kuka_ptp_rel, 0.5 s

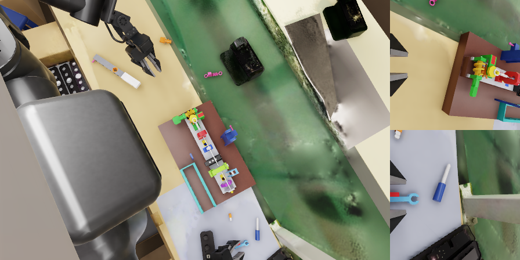R joints -23 -72 117 -103 -73 -51 -43, 198 -391 40, 70 -11 -71, -16 -99 0, 35. L joints -86 98 -134 -113 27 -5 -32, 238 334 151, 16 -59 -79, -97 -26 0, 22. Camera 192 -67 973, 8 16 -98, 88 -48 0

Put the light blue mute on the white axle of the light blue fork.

R: PTP_REL {A1 0.40, A2 2.68, A3 -0.50, A4 3.57, A5 -2.26, A6 -0.47, A7 1.40}
R: GRIP(28.0)
L: GRIP(21.7)
